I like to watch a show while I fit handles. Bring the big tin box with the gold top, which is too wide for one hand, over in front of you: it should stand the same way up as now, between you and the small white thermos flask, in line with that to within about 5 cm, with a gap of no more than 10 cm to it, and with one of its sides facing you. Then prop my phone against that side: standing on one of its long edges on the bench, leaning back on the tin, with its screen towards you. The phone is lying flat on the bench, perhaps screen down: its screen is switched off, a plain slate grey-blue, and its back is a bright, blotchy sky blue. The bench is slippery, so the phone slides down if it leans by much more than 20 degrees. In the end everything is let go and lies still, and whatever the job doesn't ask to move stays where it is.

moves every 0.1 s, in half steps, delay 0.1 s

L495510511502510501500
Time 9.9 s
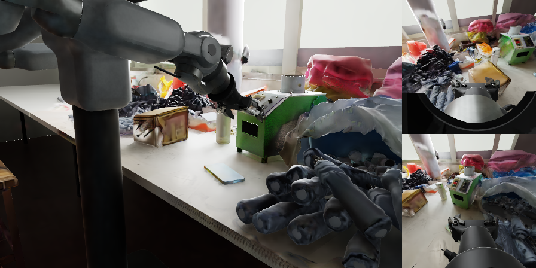C514 R533543465546558568583500444090e429477358 L431539594575556535539505408090e316500504

L492520521506520502500
L483532531508526502500
L484536529510532503500
L481540532509534505500e479474581
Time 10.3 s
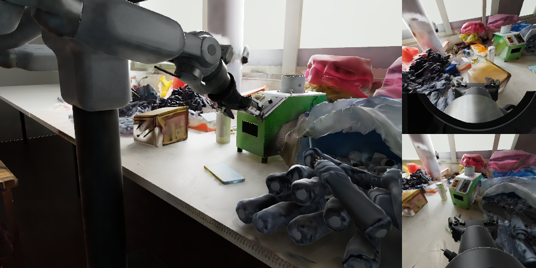C514 R533543465546558568583500444090e429477358 L430543598582554521517512402090e313498515

L483540531509534505500e485478583
L486542527509532505500
L490544526510532503500
L493544523510534503500
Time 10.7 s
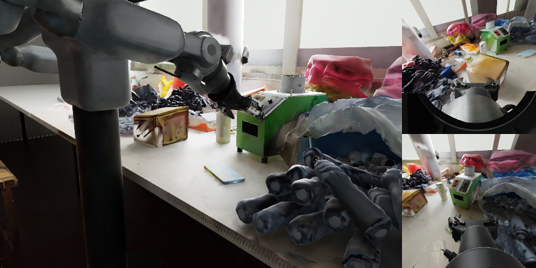C514 R533543465546558568583500444090e429477358 L429550602584554504492520402090e312495531

L496546522509534505500
L499546516510534503500
L502546515510534503500
L506548510509534505500
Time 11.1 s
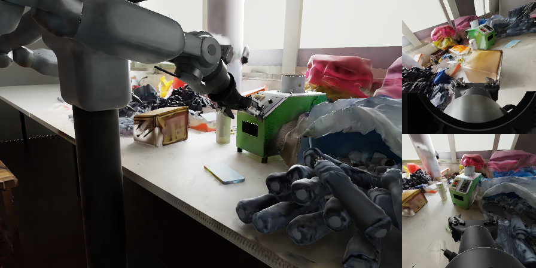C514 R533543465546558568583500444090e429477358 L429558604582556489470526408090e315494545

L510544509510534503500
L514544502510536503500
L515544498509534505500
L511528499505520504500
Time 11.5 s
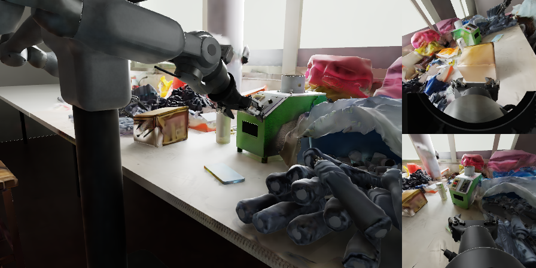C514 R533543465546558568583500444090e429477358 L433566605577558473448532421090e320493558

L511520497502512501500
L513520491502510501500
L514518494504510501500
L512514495504508501500
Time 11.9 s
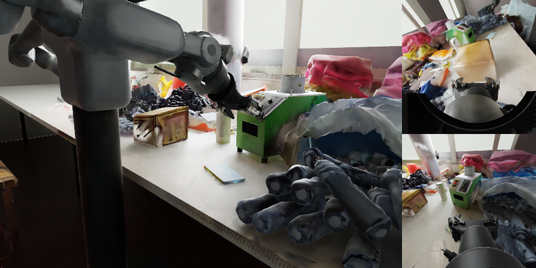C514 R533543465546558568583500444090e429477358 L436570603574559468441533426090e325494564

L509512496502506501500
L507510496502506501500
L507510498501506502500
L507510496501506502500
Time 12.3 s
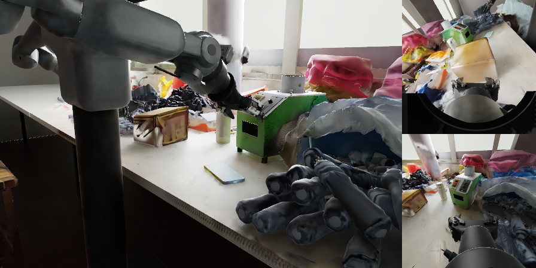C514 R533543465546558568583500444090e429477358 L437571602572560466438534429090e326495565

L507510496502506501500
L503508497
hold
Le502510494
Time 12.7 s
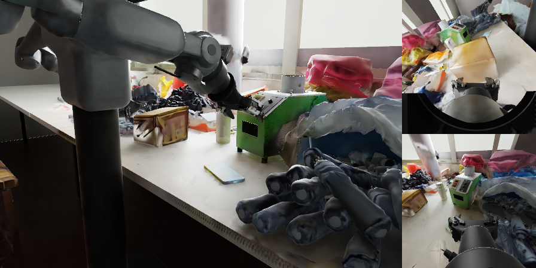C514 R533543465546558568583500444090e429477358 L438572602571560465436535431090e328496566

Le502510494
hold
hold
hold
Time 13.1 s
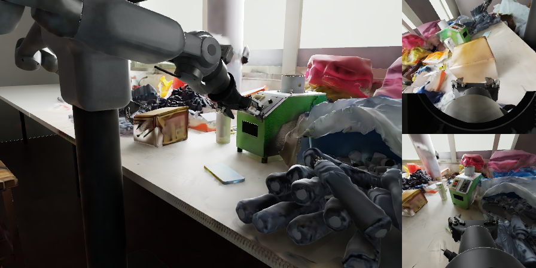C514 R533543465546558568583500444090e429477358 L438573602571561464436534431090e328498566

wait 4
L507502491
L515506483
L521502479
L518498480
L522496479
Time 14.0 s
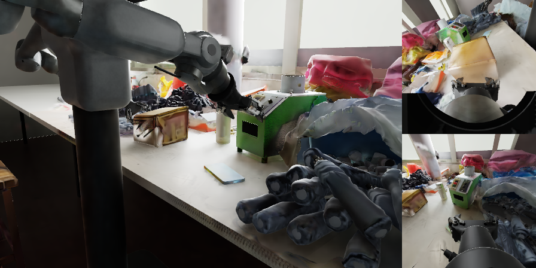C514 R533543465546558568583500444090e429477358 L441574599571561465436534431090e329499565

L528498475
L543498458499506498500
L555496447499508498500
L541496460
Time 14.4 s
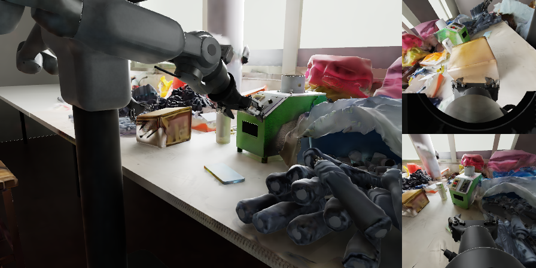C514 R533543465546558568583500444090e429477358 L447574593570561463435534432090e330501565

L541494460
L548498455500504500500
L555494445501506498500
L554494449501506498500
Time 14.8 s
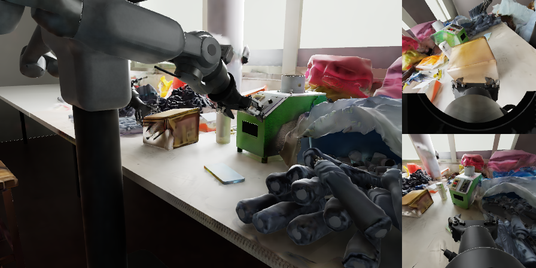C514 R533543465546558568583500444090e429477358 L456574586569561462434534433090e334505565

L557494445501506498500
L552494448499506498500
L552494448499506498500
L552496450
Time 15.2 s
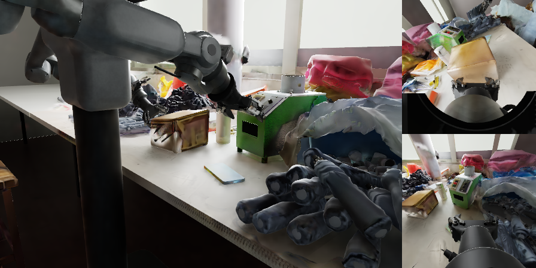C514 R533543465546558568583500444090e429477358 L466574577568561460432534435090e338510564

L547494451499506498500
L539494459
L532498469
L527496470500504500500
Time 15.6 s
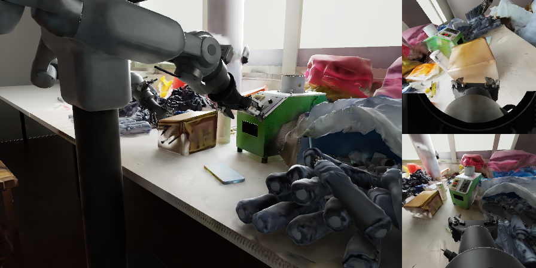C514 R533543465546558568583500444090e429477358 L473574570568561458431534437090e343515564

L524496475
L513496485
L510498486
L510498486
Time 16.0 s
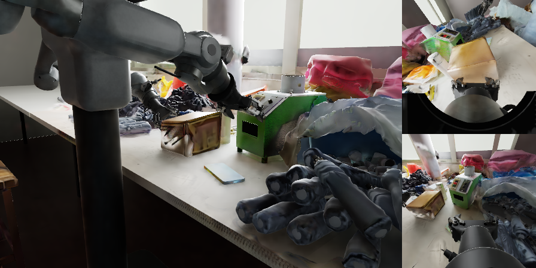C514 R533543465546558568583500444090e429477358 L476574567567561458430534437089e345517564

L513496483
L510496486
L504496495
L498496501
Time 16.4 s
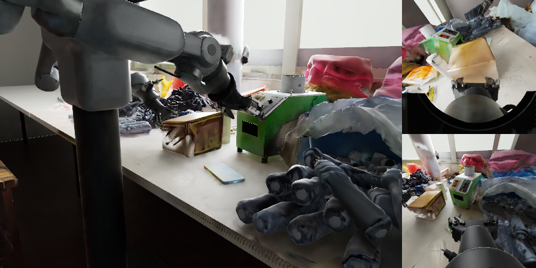C514 R533543465546558568583500444090e429477358 L478574566567561458430534437089e346517563

L495496505
L495500505
L496502501
hold
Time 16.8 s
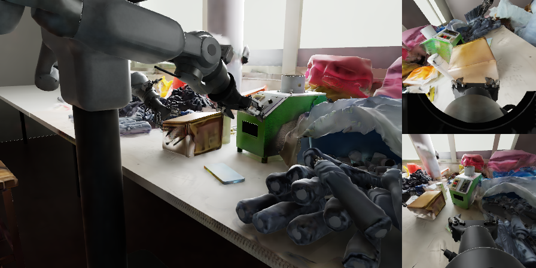C514 R533543465546558568583500444090e429476357 L477573566567561457430534438089e345516564

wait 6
R491496493496492501500 L478480504501504498500
R485494485491484502500 L456462510501508498500
R482504484485474500500 L448452506503512497500
R480516488483468501500 L450450492501514496500
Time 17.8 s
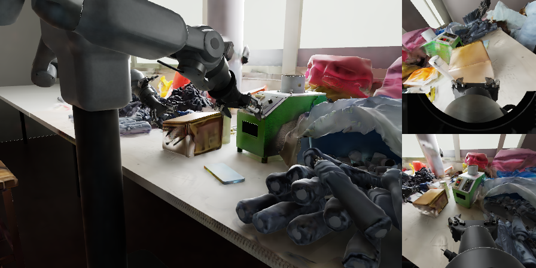C514 R529543464536562569590498456090e434472355 L469566567565559453426535442089e340510566

R480530498481466501500 L455454475501516496460
R482540505481466501500 L460456466503516497460
R479552515481464503500 L469458450501516496460
R479558521481464503500 L473458442501516496479
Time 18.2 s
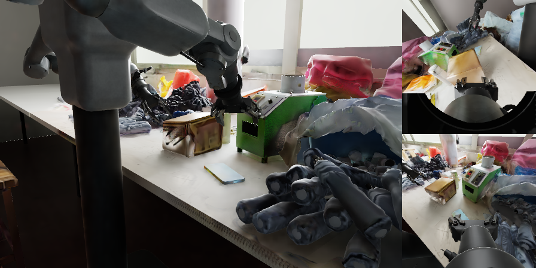C514 R525552465519572567598495479090e451468352 L461558560561558447422538451046e333503567

R477564529481464501500 L479462436501516496491
R479566531483464501500 L482464432501516496500
R486544521489476503500e595486508 L490478454501510496500
R488544521489476501500e601484516 L493480452501510496500
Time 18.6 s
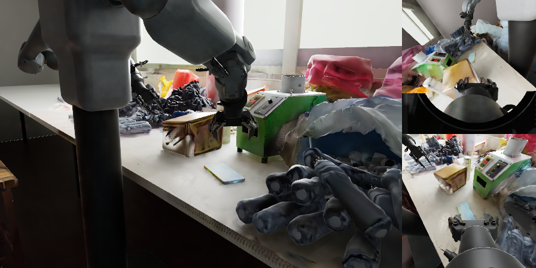C514 R522561469506578562600495497090e470466353 L458552550558557442419540458041e330500566

R483558524485470502500 L494476442501514496500
R486546519487476503500 L497478453501510496500
R492540521487476501500 L498484456501510498500
R490544520487476501500 L499484452501510498500
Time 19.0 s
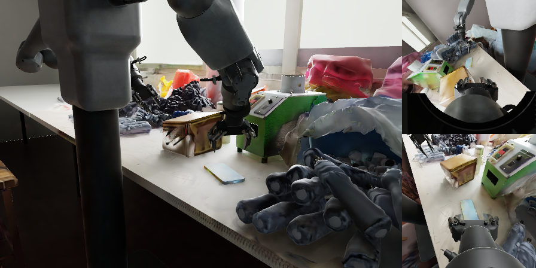C514 R520570473495583556599496514090e489463358 L457549541555557439417541463041e330499566

R490540520489476501500 L499482452501510498500
R491532516491482502500 L501484461501508498500
R495528511492486500500 L503488468501506498500
R495522509494488500500 L504490470501506498500
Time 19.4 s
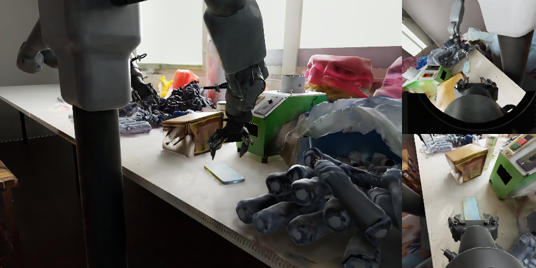C514 R518578477488586549596498527090e506459366 L457546532552556436415542469041e330500566

R496518507496490501500 L503492476
R498514506496492499500 L504492480501504498500
R499514504496494499500 L502494484
R497512503496494501500 L502494486
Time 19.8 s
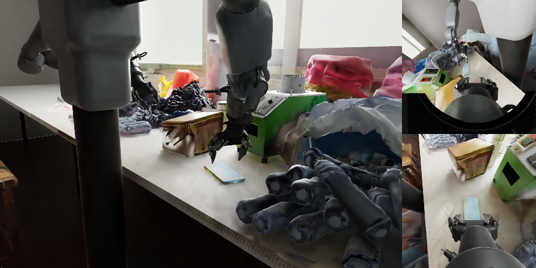C514 R518580478486587547595498531090e512457371 L457545529551556435415543471041e331501566

R497512503496494501500 L502494486501502498500
R497512503498494501500 L502494484
R496512501 L504494487
R499508498 L504496493
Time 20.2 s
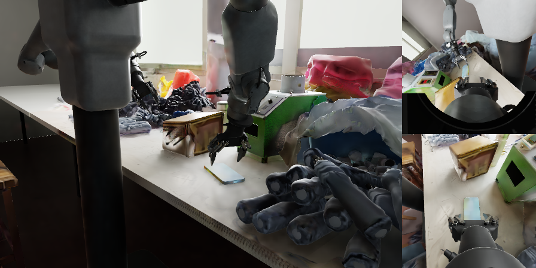C514 R517582479484588545594500535090e517455375 L457544527550556434414543472041e331501566

R499504498 L503498497
hold
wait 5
R498510506
R497518510498498499500
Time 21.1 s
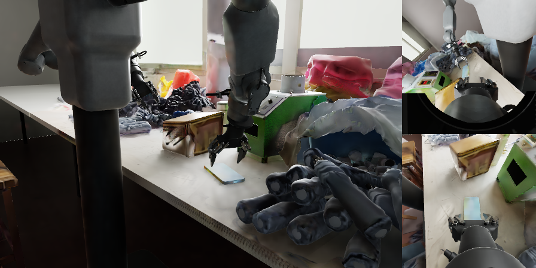C514 R517583479484588545594500534090e519455377 L457544527550556434415544472041e331502566

R496516505
R496512505
R498512506
R496514505
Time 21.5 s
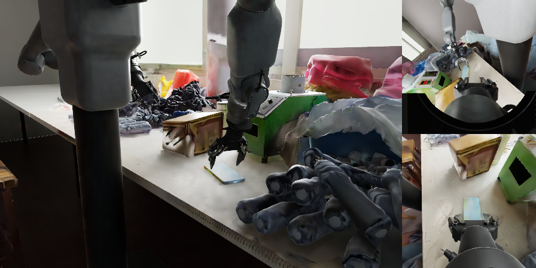C514 R517585481484588544594500535090e522454381 L457544527550556434415544472041e331502566

R497514503
R497512503
R499512504
R499506504
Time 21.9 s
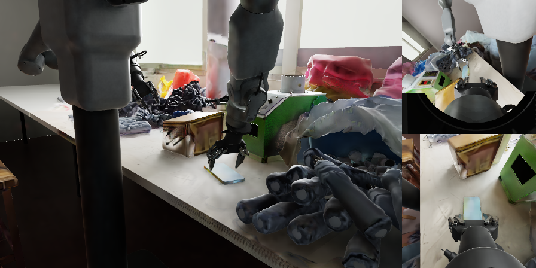C514 R516588481483588544594500535090e525453384 L457544527550556434415544472041e331502566

hold
hold
hold
R501500502500500500460
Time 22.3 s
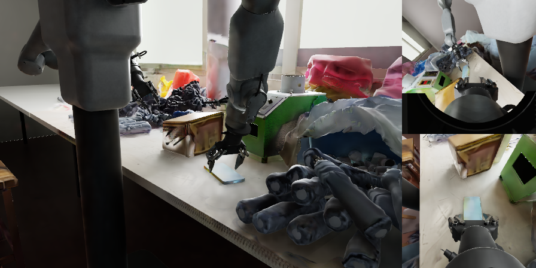C514 R516588481483588543593500536090e526453385 L457544527550556434415544472041e331502566

R501500502500500500460
R502500501501500498460
R500504494500500500460
R499506489498500499460
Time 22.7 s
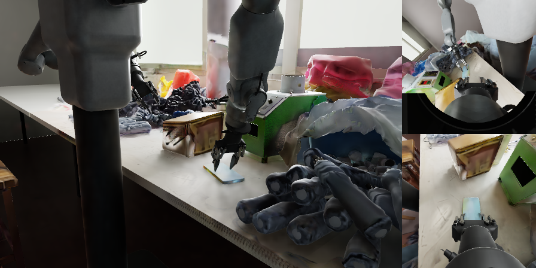C514 R516587483483588545593499536041e526453385 L457544527550556434415544472041e331502566

R501506488498500499460
R498502493498500499472
R497500495498500499488
hold
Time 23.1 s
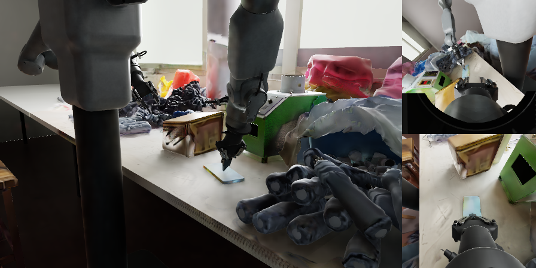C514 R517587482484589544593500536000e525454384 L457544527550556434415544472041e331502566

hold
hold
R492478500497500510500
R485458500495500519500
R484446512495502526500
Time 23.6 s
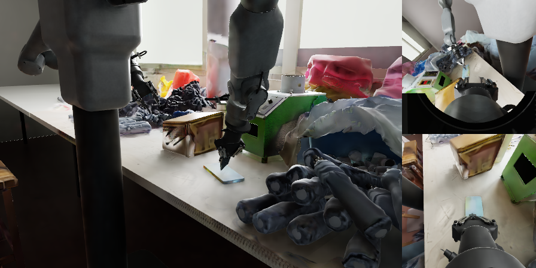C514 R512583481474588540593511536000e525453384 L457544527550556434415544472041e331502566

R481446517491502531500
R472452519491500533500
R464456523491498531500
R452460522489498530500
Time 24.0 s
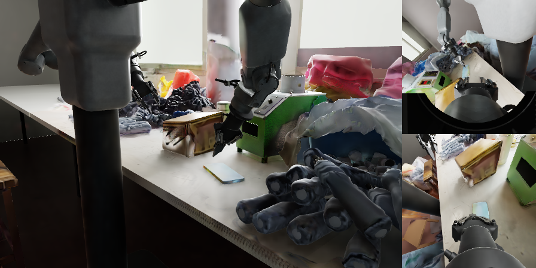C514 R504573484454582535587535533000e528451388 L457544527550556434415544472041e331502566

R447462525489498532500
R467478515493498519500
R467484515493498517500
R448474521492500527500
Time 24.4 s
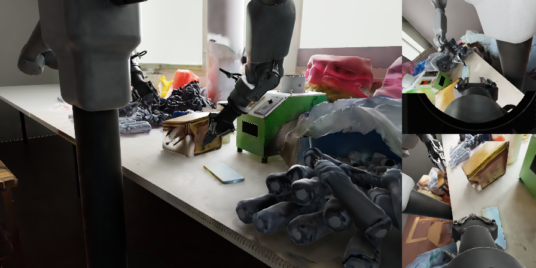C514 R497568487442575531581549531000e532449396 L457544527550556434415544472041e331502566

R462480518494498521500
R462484518492498521500e524492555
R447476525490500526500e527492566
R458484517493498519500
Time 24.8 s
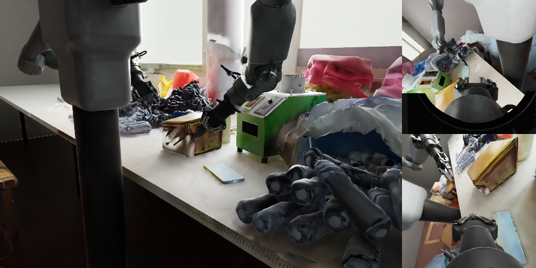C514 R486562492428564527570566528000e537449406 L457544527550556434415544472041e331502566

R458484517492496521500
R447476525490498528500
R460484522492498521500
R463486521493498519500
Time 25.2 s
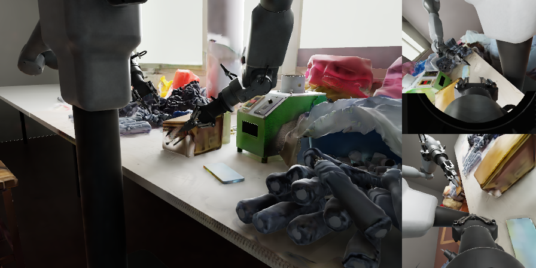C514 R478558495420555523559577525000e540450415 L457544527550556434415544472041e331502566

R462480525492500523500
R464480523494498521500e514502562
R462474533493498523500e511500570
R453464541490498526500
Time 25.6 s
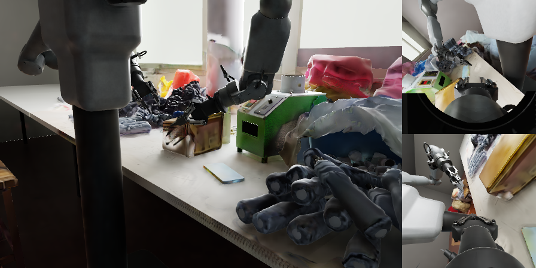C514 R471553501412542521546586521000e542451424 L457544527550556434415544472041e331502566

R467478528494498515500
R487496511
hold
hold
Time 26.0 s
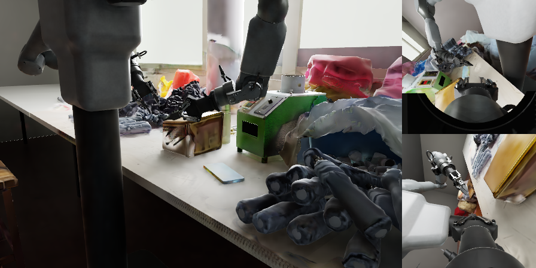C514 R466550504409537520540590519000e543451429 L457544527550556434415544472041e331502566

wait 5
R521498493503500490500
R537498488505500483500
R554500480510500474540
R558508473511500468540e486446446
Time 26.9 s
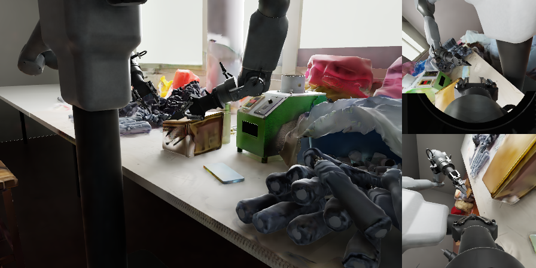C514 R472551502413546520550584522007e542448425 L457544527550556434415544472041e331502566

R561512469514502466540e483450443
R562516466511502468540
R542510477507502481540
R540512478507502481538
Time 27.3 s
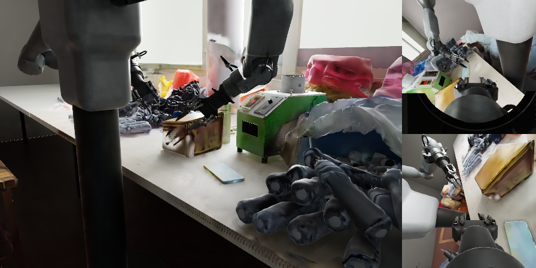C514 R485555496426562525567569528072e539441414 L457544527550556434415544472041e331502566

R549524468509500476523
R543518473508500479510
R543520475507502481500e483492458
R550528470509500476500
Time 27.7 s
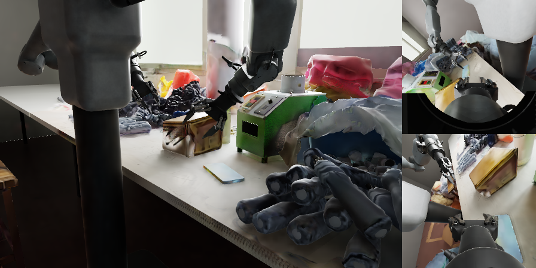C514 R493559492435571528576557531088e536440406 L457544527550556434415544472041e331502566

R544526471506502479500
R541524474508502479500
R546532469509500476500
R536526475507502481500
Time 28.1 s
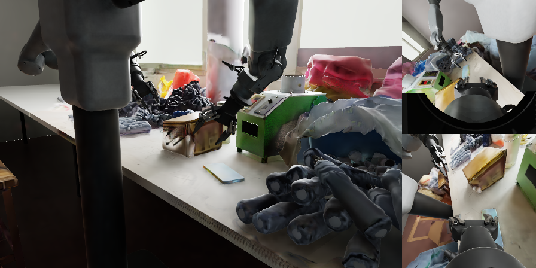C514 R504567485450580532585540534088e531440396 L457544527550556434415544472041e331502566

R536528477508502479500
R540534476511500474500
R524524480509500482500
R518522486507502483500
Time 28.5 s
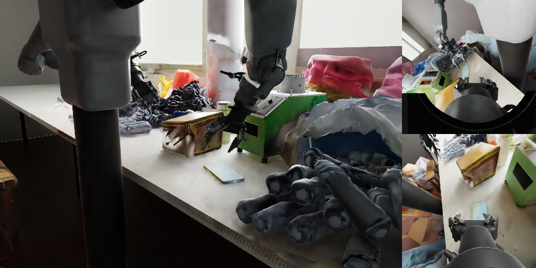C514 R512573481463585537590524536088e527444388 L457544527550556434415544472040e331502566

R522524490508502479500
R516524488507500483500
R506514493505500491500
R504512499505500491500e485518479
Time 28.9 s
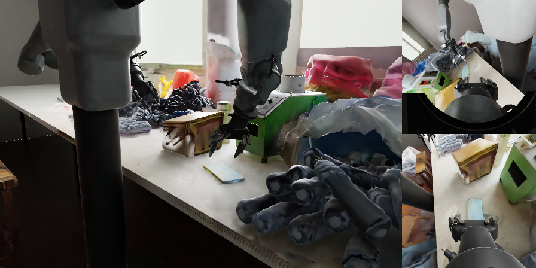C514 R516577479473588540592512536088e523447382 L457544527550556434415544472040e331502566

R502514501505500489500e486518482
R498516499505502491500
R496514499504500495500
R494514498504500495500
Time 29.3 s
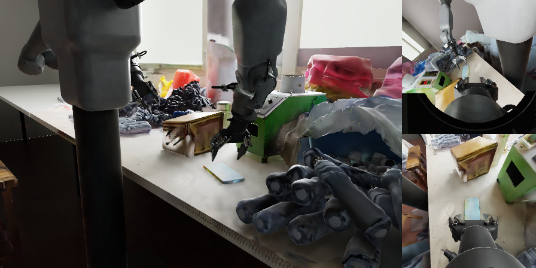C514 R517579479479588543593505536088e522449380 L457544527550556434415544472040e331502566

R499514498502500492500
R495514496502500494500
R494510498501498496500
R492506498
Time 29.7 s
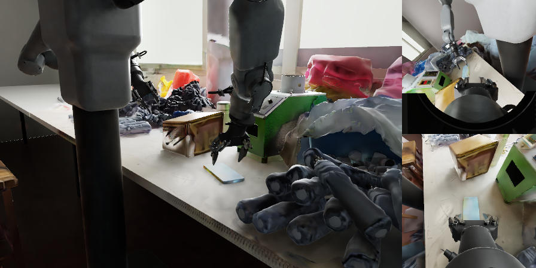C514 R518582479483588544593500536088e522449380 L457544527550556434415544472040e331502566

R494502498
R496500499
R496500499
hold
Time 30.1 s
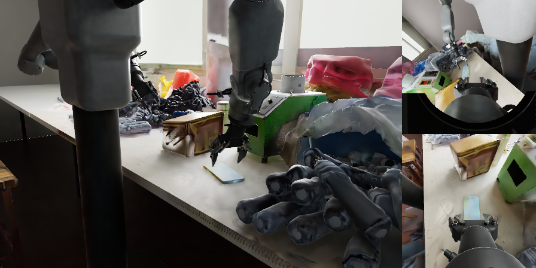C514 R518582479483588544593500536088e523449382 L457544527550556434415544472040e331502566

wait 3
R496510505
R495518509
R496522505
R497520503
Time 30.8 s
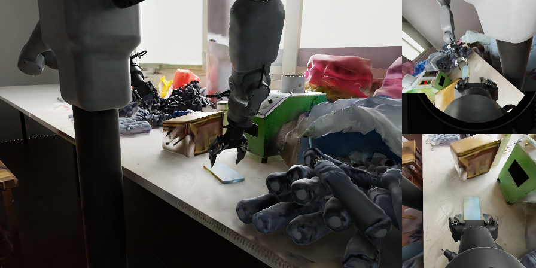C514 R517584480483588544593500536088e525448385 L457544527550556434415544472040e331502566

R499518504
R499516504
R501514504
R500512506
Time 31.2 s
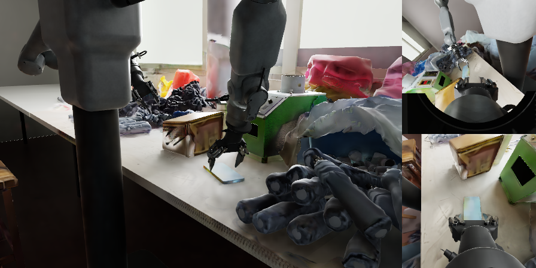C514 R516587482483588544593500536088e529448390 L457544527550556434415544472040e331502566

R501512504
R501508502
R502504501
R504502501
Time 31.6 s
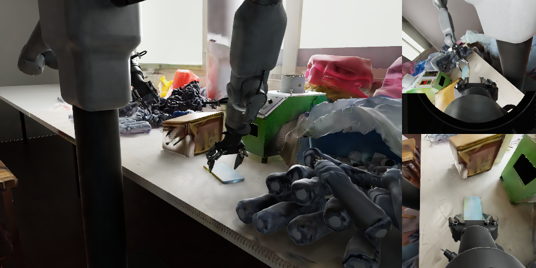C514 R516588482483588544593500537088e530448392 L457544527550556434415544472040e331502566

R504502501
R504502501
R504500501
hold
hold
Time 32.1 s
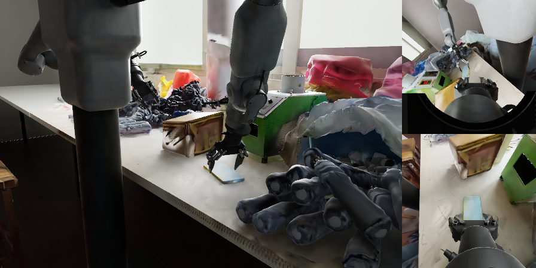C514 R516589482483588544593500536088e531448393 L457544527550556434415544472040e331502566

R502504501
R502508501
R500508500
R498504499
R498500499500502500460
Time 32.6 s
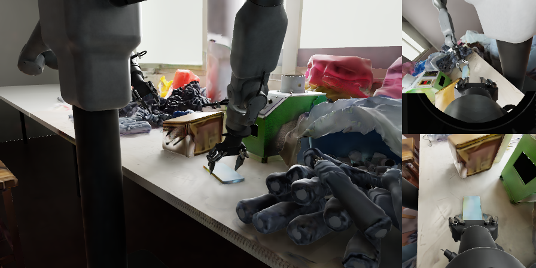C514 R516590482483588544593500536088e531448393 L457544527550556434415544472040e331502566

R500500500500502500460
R496500499500500500460
R496500499500500500460
R498500499500500500460
